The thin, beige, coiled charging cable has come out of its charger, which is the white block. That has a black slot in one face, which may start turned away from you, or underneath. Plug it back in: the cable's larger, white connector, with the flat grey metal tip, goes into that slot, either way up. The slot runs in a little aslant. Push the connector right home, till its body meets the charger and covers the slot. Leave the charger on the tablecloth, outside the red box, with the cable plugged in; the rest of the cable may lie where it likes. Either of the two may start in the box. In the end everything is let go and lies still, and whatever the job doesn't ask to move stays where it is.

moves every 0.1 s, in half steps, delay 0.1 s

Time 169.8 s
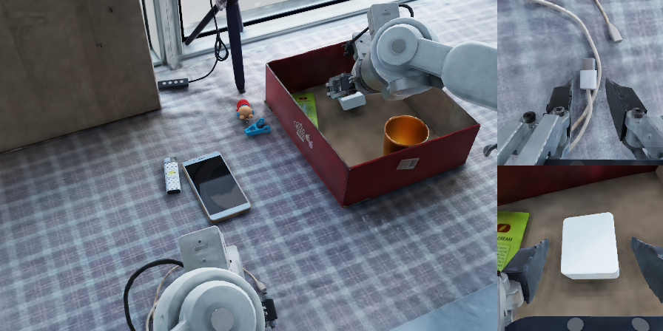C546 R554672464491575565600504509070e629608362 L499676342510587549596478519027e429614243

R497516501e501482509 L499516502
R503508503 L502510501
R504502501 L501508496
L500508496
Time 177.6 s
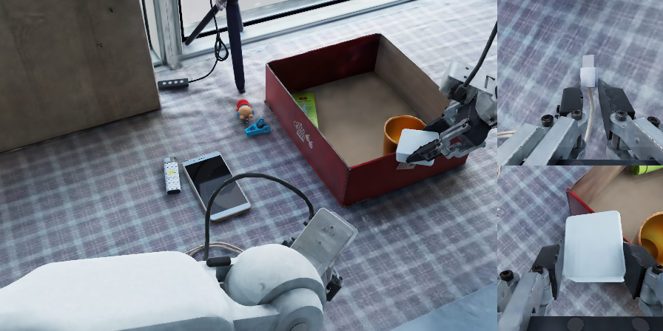C546 R561645398440578520539506592042e678568331 L525672366527573563576525440014e428584288

R507556464500464500490 L521502529511524515490
R505560474498464499490 L522506527510524512490
R505566481498462499490 L522506527510524512490
R504568484500462500490 L519506529512524513490e526466544
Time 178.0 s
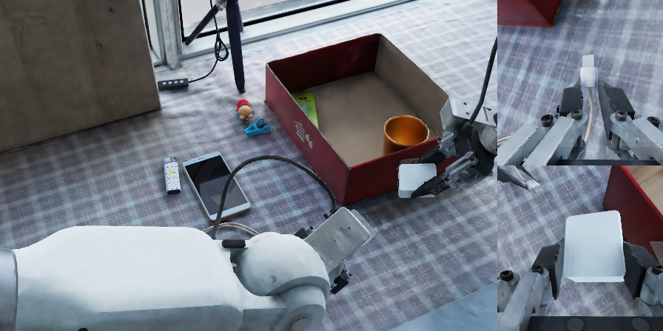C546 R561656390437577503513507599042e677568333 L530672371532570563561535430014e432579296

R504542495500478500490 L511504517507514509490e521468534
R501540496500482500490 L508504518507514511490
R498550493500474500490 L517506522508520512490
R501542492499482497490 L512504519506514507490
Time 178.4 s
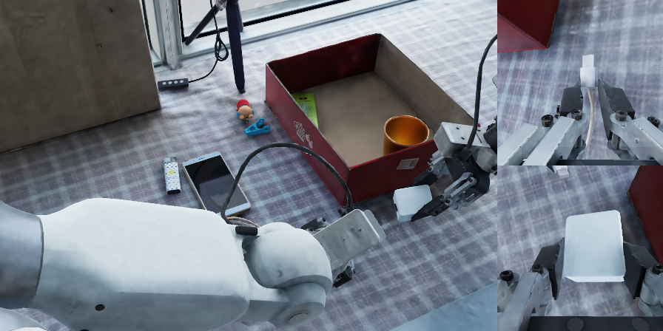C546 R561667387437577490494508600042e673568339 L534672375536569563548544424014e436573303

R500532504503494499490 L510504519506512507490
R496532505 L519504522508520512490e528476532
R497524501 L527506525510522512490e534476539
R497506503 L522506526511518511490
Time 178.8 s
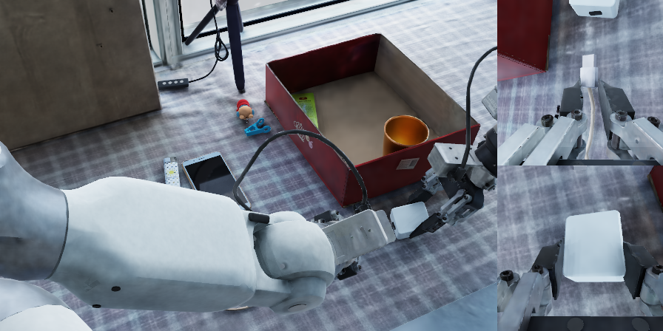C546 R561674387438577487489508599042e670569344 L539672379540568562535551421014e441570308

R499500504 L516510515505512508490
L513508511504508506490
L512506509505506504490
L511508506503506503490
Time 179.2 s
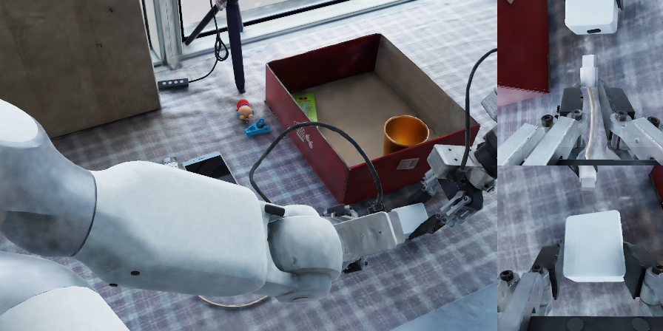C546 R561675387438577487489508599042e669569344 L543673381542567561526556421014e445568312

L511508506501506503490
L511508506501506503490
L511506506503504503490
L509506505
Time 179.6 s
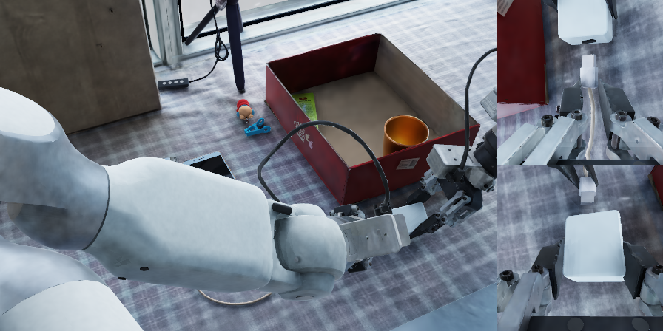C546 R561675387438577487489507599042e669569344 L546674382544567560521557421014e447568314

L502504505
L499504504e497510497
L497502503e495510496
hold
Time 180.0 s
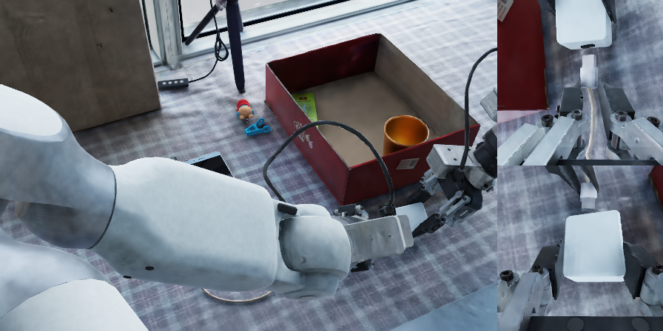C546 R561675387438578487489507599042e669569344 L547674383544567560520558421014e448569315

hold
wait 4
L506500502504498501490
L511500504506496500490
L515500499
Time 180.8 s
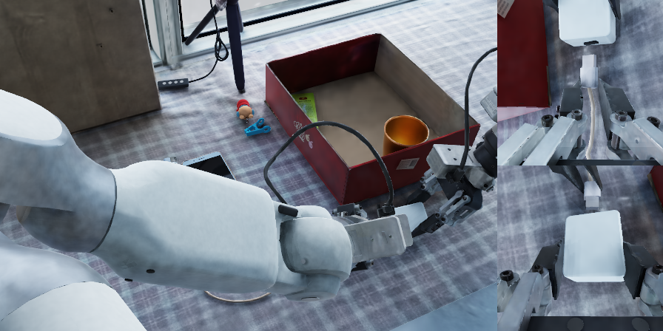C546 R561675387438578487489507599042e669569344 L547674384543566562521560423014e448570315

L510500495
L509496499
L510498497
L510498497
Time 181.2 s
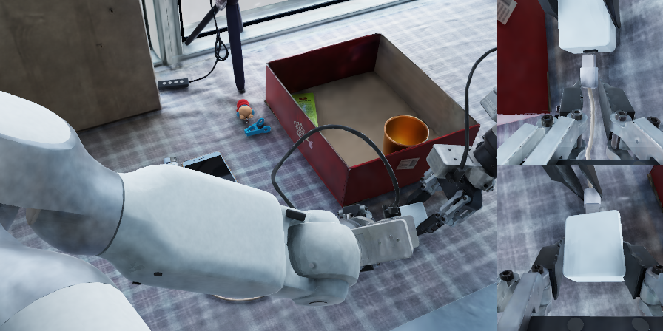C546 R561675387438578487489507599042e669569344 L548674384542565563522560423014e449572316

L507500498
L509498499
L509498499
L504498500
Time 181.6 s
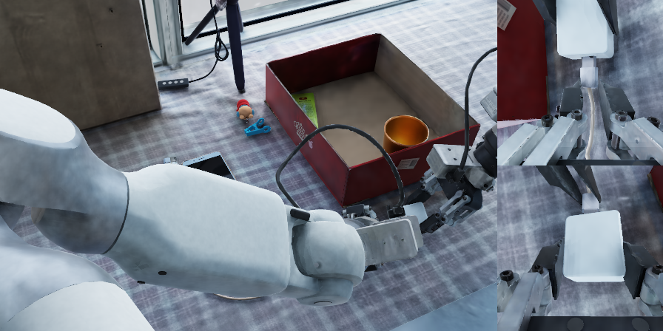C546 R561675387438578487489507599042e669569344 L550674384542565563522560423014e450572316

L504498500
L504498500
L504498500
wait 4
L506498500
L509498499
L513498501
L515496499
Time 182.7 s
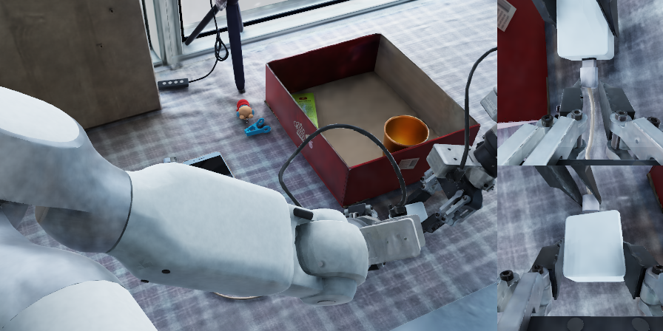C546 R561675387438578487489507599042e669569344 L550674384542565563522560423014e450572317

L515496499
L515496499
L518496498
R497500497 L518496498
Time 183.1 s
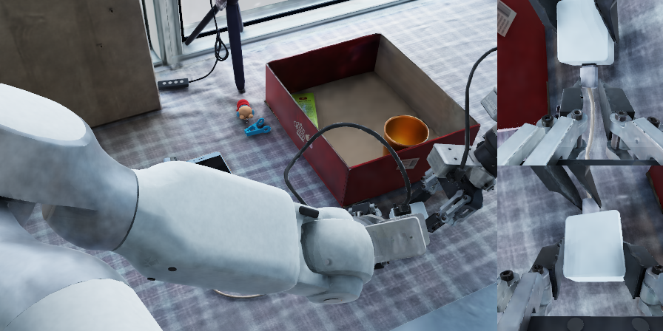C546 R561675387438578488489507599042e669569344 L552674384542565563522560423014e451573317

L511498498
L510496497
L510496497
L510498497
L510498497
L508498497
L508496497
L508496497
L508498497
L508498497
L508496497
R497498497 L508496497
R497498497 L508496497
L503498497
R497498497 L498498495
R496498499499498502520 L498498495500502500514
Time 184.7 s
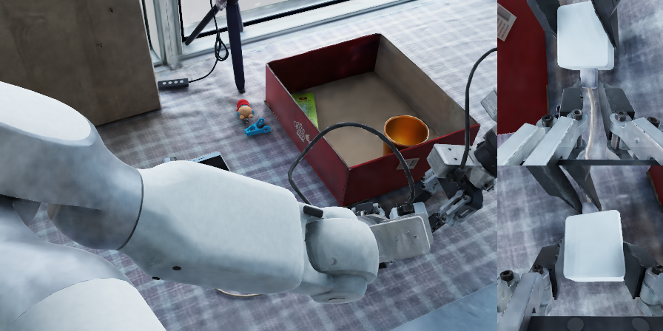C546 R561675387438578488489507599042e669569344 L553674384542565563522560423014e452573318

R498498499500500500520 L500500496500502500509
R498500499498500499518 L501500498500502500507
R499500497498500499507 L493502502
R500498500 L491504501
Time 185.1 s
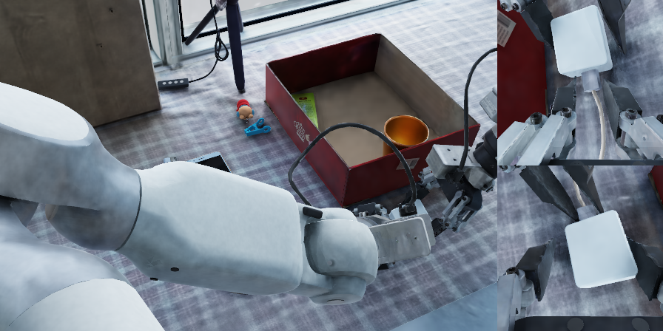C546 R560675387438578487489508599060e669569344 L554673383543565563522560423022e452573318

L490504503
L491504501
L493502502
R511480504 L483486489
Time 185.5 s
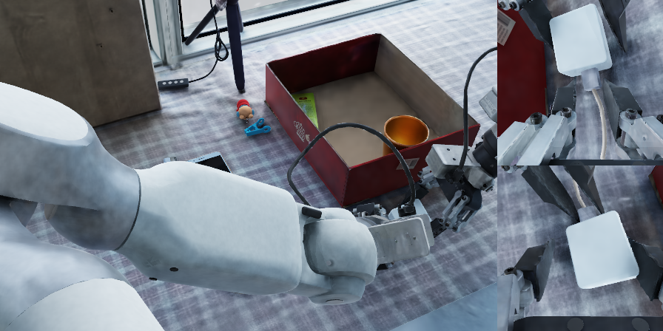C546 R560675387438578487489508599060e669569344 L553674383543565563521560423022e451572317

R521458506 L474470477
R525440507 L472454472
R524434505 L472448472
R526426505 L467436481500500500513
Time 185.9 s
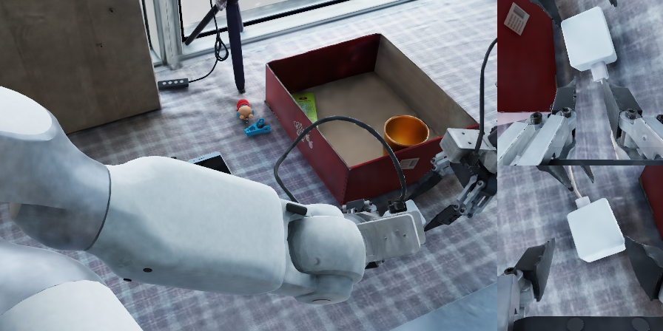C546 R565666388439578486489509599060e673568339 L548667380542565563521561423022e446567313

R528420504 L464426487500500500513
R516450504 L483450494500500500510
R501482503 L500482496
R500500496 L505502493
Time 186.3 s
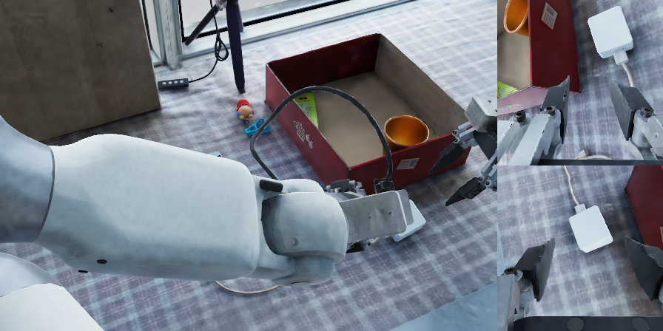C546 R569655389438578487489508599060e677567333 L542656379542565564522561424034e441558307

L504500495
L504500495
L503500497
hold
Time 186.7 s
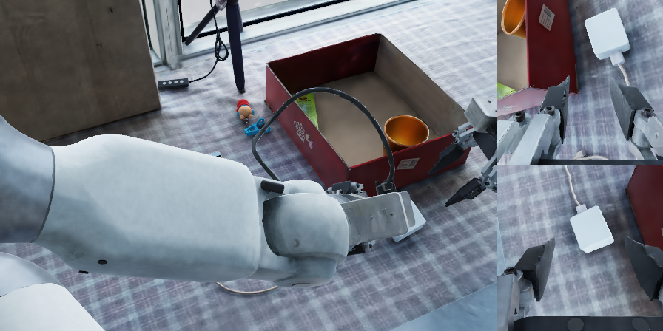C546 R569655389438578487489508599060e677567333 L542656378542565563521561423034e441558307

hold
hold
hold
hold
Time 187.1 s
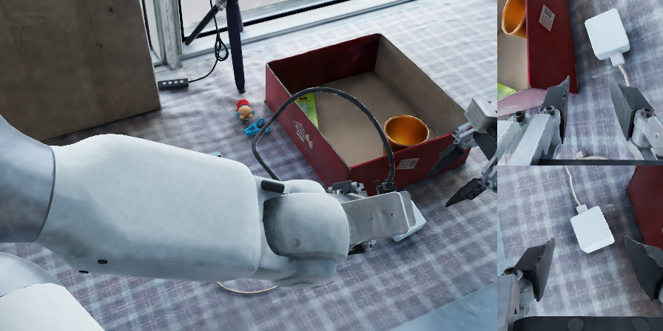C546 R569655388438578487489508599060e677567333 L542656378542565563521561423034e441558307

hold
hold
hold
hold
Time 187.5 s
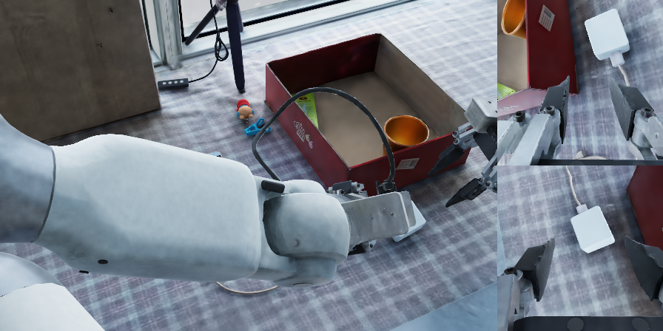C546 R569655388438578487489508599060e677567333 L542656378542565563521561423034e441558307

hold
hold
hold
hold
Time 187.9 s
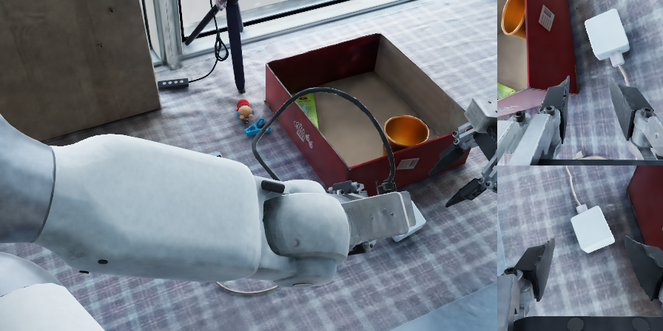C546 R569655388438578487489508599060e677567333 L542656378542565563521561423034e441558307

done
